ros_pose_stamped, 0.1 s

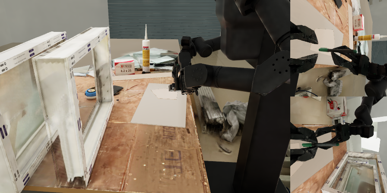R 220 -52 114, 26 90 -34, 96 -27 2, 9. L 221 -7 75, 14 -86 -49, -98 -17 1, 31. Camera 277 1082 504, 9 -91 -40, -100 -9 0
right_pose: {position: {x: 0.2201, y: -0.0524, z: 0.1144}, orientation: {x: -0.650, y: -0.499, z: -0.461, w: 0.340}}
right_gripper: {position: 0.0092}
left_pose: {position: {x: 0.2209, y: -0.0069, z: 0.0755}, orientation: {x: 0.663, y: -0.553, z: 0.383, w: 0.329}}
left_gripper: {position: 0.0306}

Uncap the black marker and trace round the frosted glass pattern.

right_pose: {position: {x: 0.2361, y: -0.0968, z: 0.1172}, orientation: {x: -0.630, y: -0.570, z: -0.458, w: 0.263}}
right_gripper: {position: 0.0000}
left_pose: {position: {x: 0.2192, y: 0.0432, z: 0.0984}, orientation: {x: 0.663, y: -0.554, z: 0.382, w: 0.326}}
left_gripper: {position: 0.0311}
